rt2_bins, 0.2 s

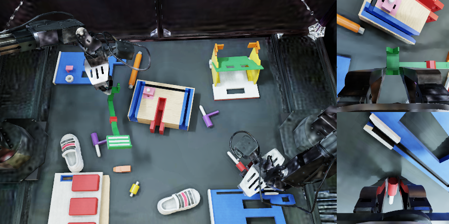R -90 -247 17, 24 24 -94, -64 77 3, 17. L 158 165 119, -23 -17 -96, -94 -23 26, 19. Camera -231 -17 837, 39 0 -92, -3 -100 -1

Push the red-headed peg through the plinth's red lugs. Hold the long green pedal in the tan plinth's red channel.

0 128 128 128 128 128 128 255 120 86 129 98 106 96 255
